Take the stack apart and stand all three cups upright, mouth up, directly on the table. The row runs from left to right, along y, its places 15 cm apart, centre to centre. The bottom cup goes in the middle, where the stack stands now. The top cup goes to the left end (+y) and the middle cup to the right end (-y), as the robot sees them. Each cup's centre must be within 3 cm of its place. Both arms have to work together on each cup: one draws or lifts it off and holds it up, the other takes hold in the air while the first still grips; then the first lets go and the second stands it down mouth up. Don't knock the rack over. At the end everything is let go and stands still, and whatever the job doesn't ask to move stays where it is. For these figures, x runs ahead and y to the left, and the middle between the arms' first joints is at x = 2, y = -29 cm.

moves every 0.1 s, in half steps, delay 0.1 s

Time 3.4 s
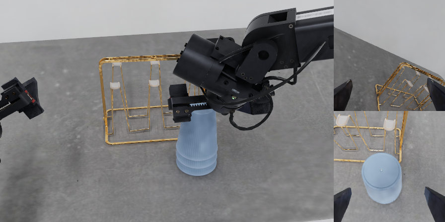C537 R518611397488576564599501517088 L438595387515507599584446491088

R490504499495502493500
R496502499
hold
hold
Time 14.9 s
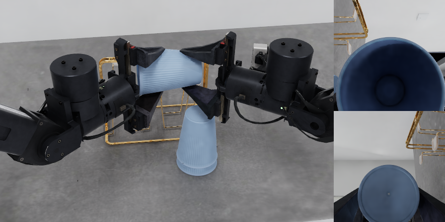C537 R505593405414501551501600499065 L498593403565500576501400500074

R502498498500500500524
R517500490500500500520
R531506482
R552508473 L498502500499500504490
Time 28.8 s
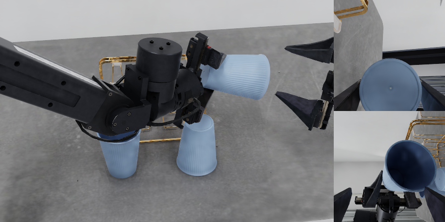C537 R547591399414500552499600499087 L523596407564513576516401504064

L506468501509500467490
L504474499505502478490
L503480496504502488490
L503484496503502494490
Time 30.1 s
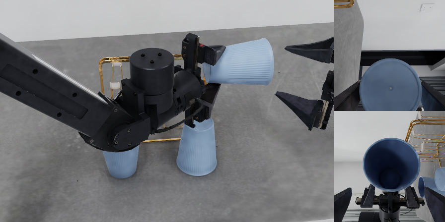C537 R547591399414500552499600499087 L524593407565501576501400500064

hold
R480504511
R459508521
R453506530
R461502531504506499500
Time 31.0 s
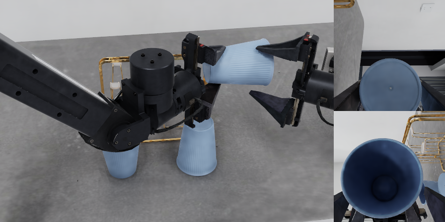C537 R536594404414501551500600497087 L524593407565501576501400500064

R484492514
R486490512
R486490512
R486492512
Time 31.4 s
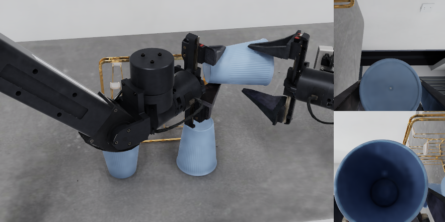C537 R533594406414501551500600497087 L524593407565501576501400500064

R488492513
R491492509
R495492505
R497492504
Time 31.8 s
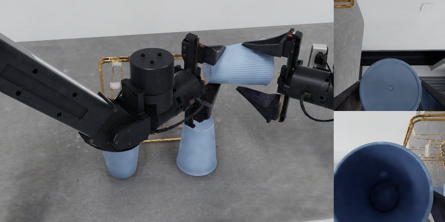C537 R531594408414501552500600497087 L524593407565501576501400500064

R499492504
R500492502
R500492502
R500494502
R500494502
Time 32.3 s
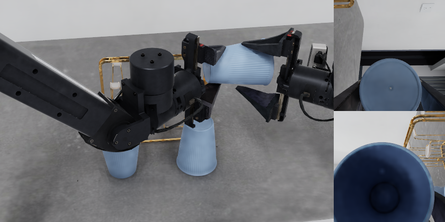C537 R531594408414501552500600498087 L524593407565501576501400500064

R500496500
hold
hold
hold
R500500500500500500460
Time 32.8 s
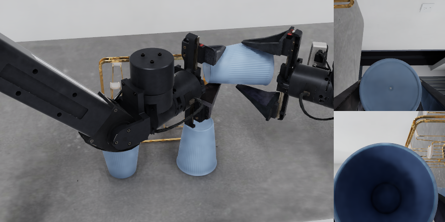C537 R531593408415500552500600499087 L524593407565501576501400500064

R500500500500500500460
R500502500500498500460
R500502500500498500460
R500502500500500500460
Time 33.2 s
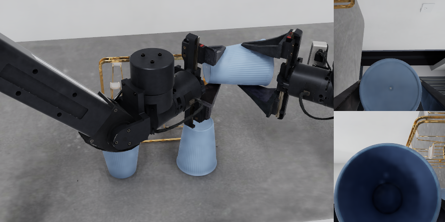C537 R531593408414500552499600499075 L524593407565501576501400500064

R500502498
hold
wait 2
L500498498500500500525
L498498498500500500525
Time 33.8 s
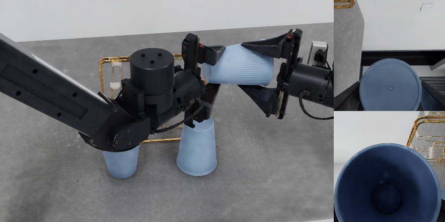C537 R531593408414500552500600499075 L524593407565501576501400500066

L486500484500500500520
R500496500 L476508470
R502498502503500496490 L457510460
R506500503503500492490 L443512456
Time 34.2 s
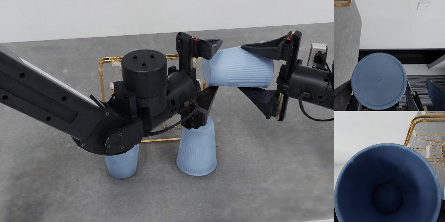C537 R531594408414501552501600498075 L520591402566499575499400499086

R506502501501500490490 L437510457
R508506501502498484490 L434514465497498506500
R512512502503498478490 L429516474497498506500
R516516502506498475490 L424518477497498506500
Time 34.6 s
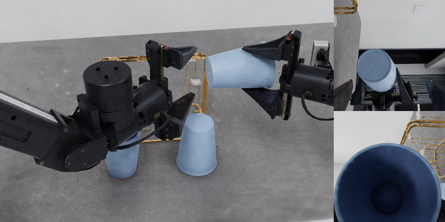C537 R533596409415509552510599499075 L507590395565498576498400498086

R510512499504498482490 L448518485495500505500
R512512500505498480490 L448518485495500505500
R514514500506498475490 L438520483495500505500
R518516502506498471490 L426518482497500506500
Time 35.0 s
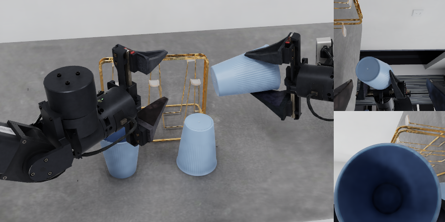C537 R536598409417519552524597502075 L495589392565497576498400498086

R512514500503498480490 L455518488497500506500
R516516500504498474490 L467522489495500507500
R524522503507498465490 L463520489495500507500
R529528506508498457490 L471518492495500505500
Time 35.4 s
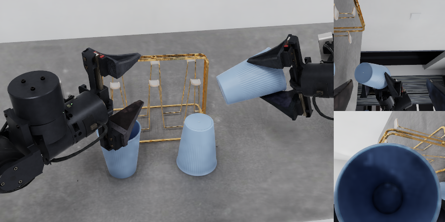C537 R539602409421532552540591505075 L486589389565497576498400498086

R532532504508498455490 L490520497495502505500
R532532504509500453490 L498518500495500505500
R534532505509500453490 L498514500
R532532504509500453490 L498514502
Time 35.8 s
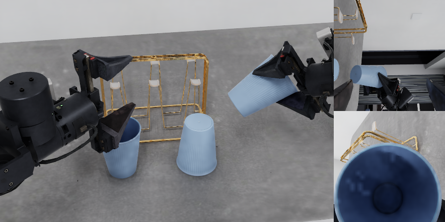C537 R545608411433551554565576508075 L486590389565498576499400499086

R530530504508498455490 L498512502
R524534505508498455490 L498510502
R518536504508500455490 L498508500
R510540503508500455490 L498504500
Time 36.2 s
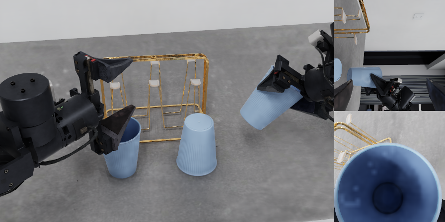C537 R549615411449566556583554513075 L485591389565500576500400500086

R508542503506502454490
R508544503506502454490
R509542505510502455490
R509542507510504455490
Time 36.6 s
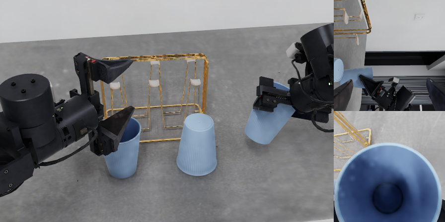C537 R550624410469576557595526516075 L485592389565500576500400500086

R509536507510504459490
R507522507508504473490
R507516507506504485490
R503516506505504491490
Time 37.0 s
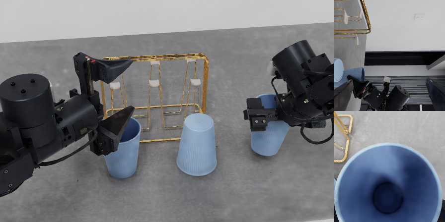C537 R551630411485578560598506517075 L485592389565500576500400500086

R501516504505502491490
R501514504505502493490
R503510505503502494490
R501510504
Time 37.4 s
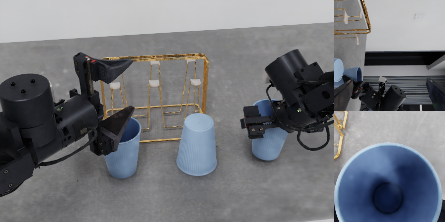C537 R551633411488578561599501517075 L485592389565500576500400500086

R501512504
R501512504
R501504504
hold
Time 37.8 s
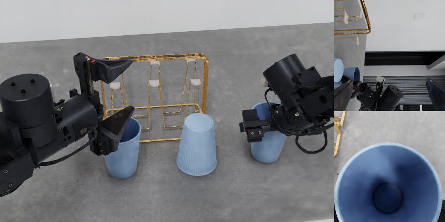C537 R551635411489578562598501517075 L485592389565500576500400500086

R502502498
R502502498
R502502500
R504502501
hold
R502500498500502498514
R503500496500502498514
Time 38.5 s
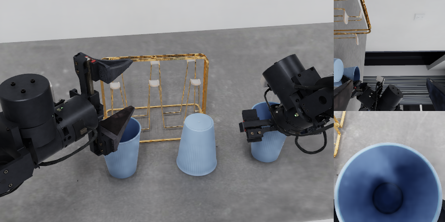C537 R551635411489578562599500517075 L485592389565500576500400500086

R504490488500502500512
R502478482
R505454464
R507434448
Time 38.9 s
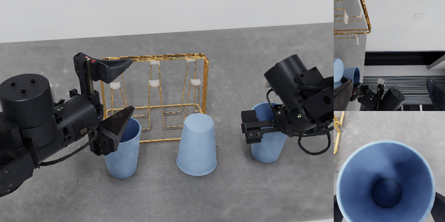C537 R552631408489578562599500517087 L485592389565500576500400500086

R502428440
R497434437
R470456453
R450476471
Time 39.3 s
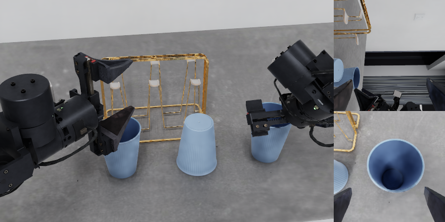C537 R549618397488577563598500519087 L485592389565500576500400500086

R454490486
R448494495
R436498499
R423500500
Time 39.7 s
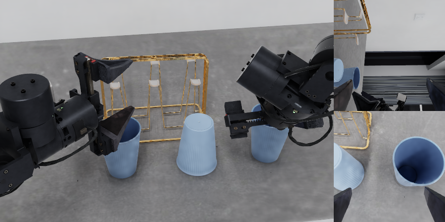C537 R538619395491578562598497518087 L485592389565500576500400500086

R443498502
R451496503
R453498502
R453498502
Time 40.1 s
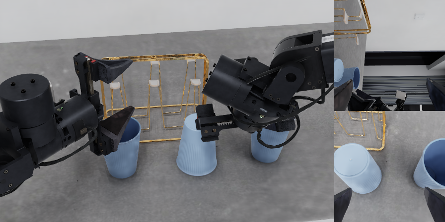C537 R527620395491578562599498517087 L485592389565500576500400500086

R461498503
R469496502
R476496501
R480496501
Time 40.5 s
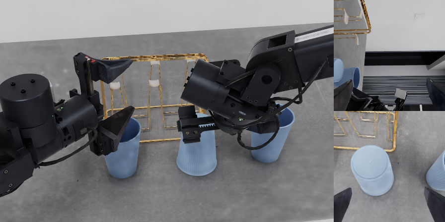C537 R522620395491578562599498517087 L485592389565500576500400500086

R481496503
R482496502
R482496502
R482498502
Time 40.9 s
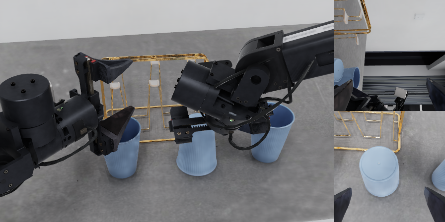C537 R518621395491578562599498517087 L485592389565500576500400500086

R488496502
R494496501
R498494502
R498496502
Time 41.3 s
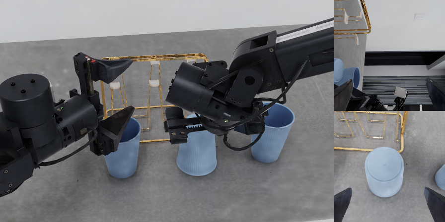C537 R517621395491578562599499516087 L485592389565500576500400500086

R498496502
R498496502
R498496502
hold
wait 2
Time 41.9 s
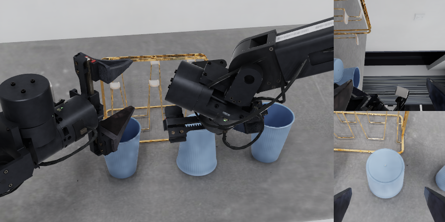C537 R517620395490577563599499516087 L485592389565500576500400500086

hold
R498516514
R494532529
R491540535
R488534527
R489528521
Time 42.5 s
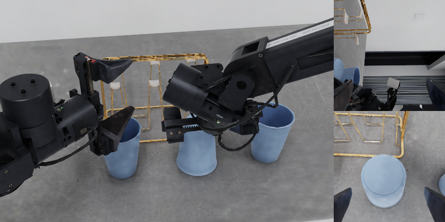C537 R516626401492577563599499514087 L485592389565500576500400500086

R492518511
R495516509
R495516509
R497518510
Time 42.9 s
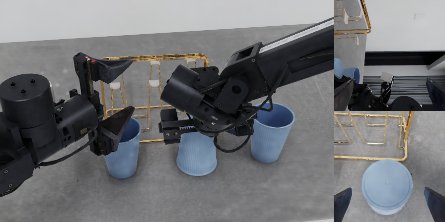C537 R515628403491577563599499515087 L485592389565500576500400500086

R497518510
R497518510
R495516509
R495514507
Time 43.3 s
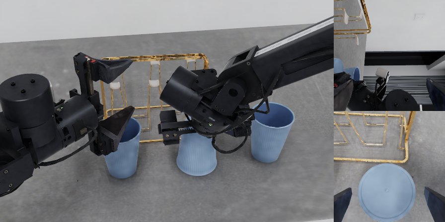C537 R515631405491577563599499515087 L485592389565500576500400500086

R498510502
R498506498
R498506498
R498506498
